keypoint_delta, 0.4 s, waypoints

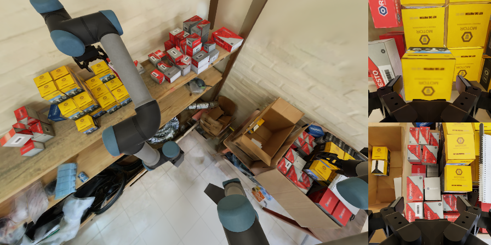R 708 590 33, 26 94 23, 66 0 -75, 85. L -477 478 544, -10 99 13, -79 0 -62, 85. Camera 1049, 1 92 39, 100 -1 0

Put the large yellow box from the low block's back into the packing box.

R500500500 L501523500500500501500500501
